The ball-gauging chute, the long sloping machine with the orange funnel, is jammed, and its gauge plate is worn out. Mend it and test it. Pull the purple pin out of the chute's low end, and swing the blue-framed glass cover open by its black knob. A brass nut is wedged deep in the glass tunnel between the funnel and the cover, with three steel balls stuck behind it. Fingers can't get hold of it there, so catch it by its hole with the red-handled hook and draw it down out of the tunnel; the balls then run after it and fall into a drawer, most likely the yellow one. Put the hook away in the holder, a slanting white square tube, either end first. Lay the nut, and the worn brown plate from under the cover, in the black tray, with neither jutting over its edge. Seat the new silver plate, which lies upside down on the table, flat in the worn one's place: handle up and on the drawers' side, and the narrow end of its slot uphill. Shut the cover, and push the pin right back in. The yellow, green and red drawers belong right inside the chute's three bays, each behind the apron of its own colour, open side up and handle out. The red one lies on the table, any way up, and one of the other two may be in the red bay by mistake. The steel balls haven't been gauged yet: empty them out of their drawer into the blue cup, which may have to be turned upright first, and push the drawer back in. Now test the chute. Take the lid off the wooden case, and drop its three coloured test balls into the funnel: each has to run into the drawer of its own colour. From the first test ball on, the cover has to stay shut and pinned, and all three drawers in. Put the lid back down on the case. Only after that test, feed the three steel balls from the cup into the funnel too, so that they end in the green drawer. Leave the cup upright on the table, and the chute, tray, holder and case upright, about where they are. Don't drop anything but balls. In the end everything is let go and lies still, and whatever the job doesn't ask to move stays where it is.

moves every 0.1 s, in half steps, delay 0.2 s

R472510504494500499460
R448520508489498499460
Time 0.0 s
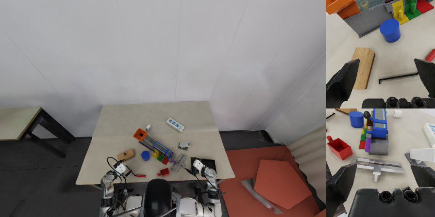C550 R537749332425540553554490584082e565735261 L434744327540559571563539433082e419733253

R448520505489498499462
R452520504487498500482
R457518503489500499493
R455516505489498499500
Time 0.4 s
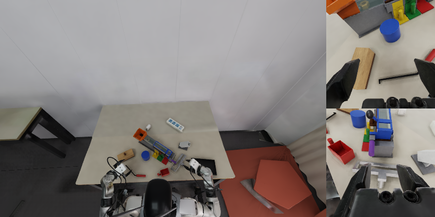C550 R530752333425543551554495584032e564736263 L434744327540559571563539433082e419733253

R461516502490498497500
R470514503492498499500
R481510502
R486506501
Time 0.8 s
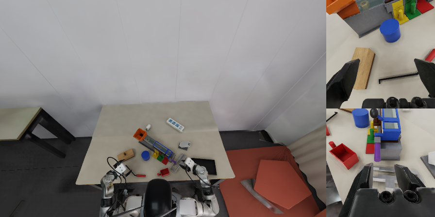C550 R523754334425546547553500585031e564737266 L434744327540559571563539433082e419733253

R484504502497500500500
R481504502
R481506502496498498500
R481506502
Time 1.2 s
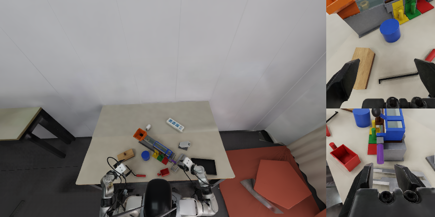C550 R521755334425546546553502585031e563738267 L434744327540559571563539433082e419733253

R484504502
R490502500
R496500501
R497498502
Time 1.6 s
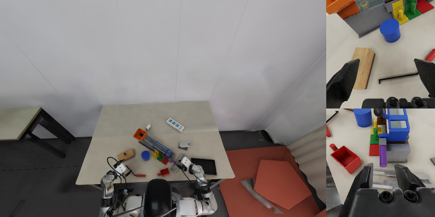C550 R519756335425548545553503585031e562738268 L434744327540559571563539433082e419733253

R497498502
R497498502
hold
hold
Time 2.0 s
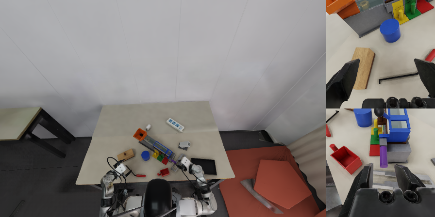C550 R518756335425548545552503585031e562738269 L434744327540559571563539433082e419733253

R489506506498500501500
R481512512
R480516513496500501500
R489516509
R492514506496502501500
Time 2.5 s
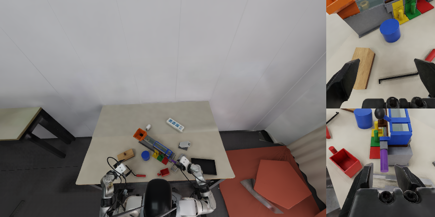C550 R515757336424547545552503585031e561739270 L434744327540559571563539433082e419733253

R491512507
R489512509
R489512509
R494508505
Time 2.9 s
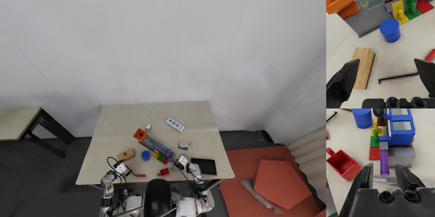C550 R514759338424547544553505585031e560740272 L434744327540559571563539433082e419733253

R494506505
R494506505
R495504504
R498502504
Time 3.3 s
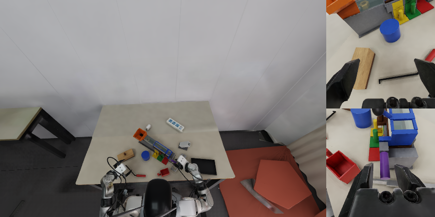C550 R512760338424548544553505585031e559741273 L434744327540559571563539433082e419733253

hold
hold
hold
R500500500500500500469
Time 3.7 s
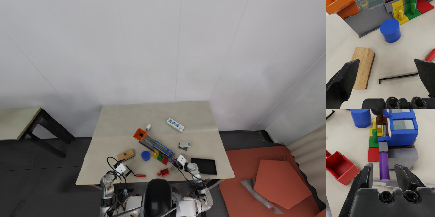C550 R512761339424548544553505585031e559741274 L434744327540559571563539433082e419733253

R500500500500500500469
R500500500500500500483
R499500498498500501488
R499500498498500501488
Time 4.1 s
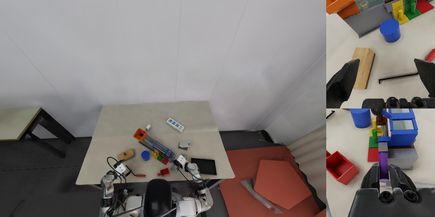C550 R512761339424548545553505585014e559741274 L434744327540559571563539433082e419733253

R500500500498500501488
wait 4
R509500495496500495490
R517498489495500491490
R531498481495500491490
R537498476497500492490
R537498479
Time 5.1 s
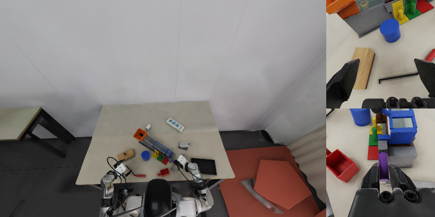C550 R514761338426551543553505585014e560740273 L434744327540559571563539433082e419733253

R532498482
R522496486
R513490487
R490470477496498501490
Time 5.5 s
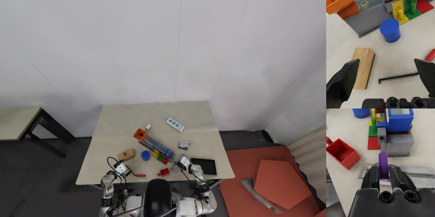C550 R520761334427554543554505584014e563738270 L434744327540559571563539433082e419733253

R472454464490498500490
R446462464486496496490
R430476469488496491490
R428492473489494489490
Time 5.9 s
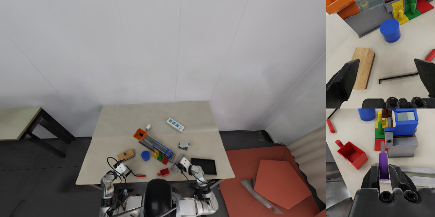C550 R516755330427555540552509585014e563737271 L434744327540559571563539433082e419733253

R427514478487492487490
R427528488489490486490
R424536496489490486490
R453530496491494489490
